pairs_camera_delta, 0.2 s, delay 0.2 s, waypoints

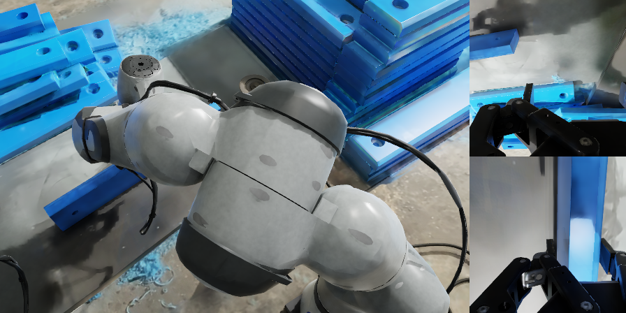R -234 3 1009, -20 48 85, -63 -73 26, 48. L -460 138 598, -23 17 96, -87 40 -28, 88. Camera 937, 0 -56 -83

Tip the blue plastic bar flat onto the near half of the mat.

R: position x=+20 y=+32 z=+2 rotation rx=+3.4 ry=-10.0 rz=+4.6 grip=+30
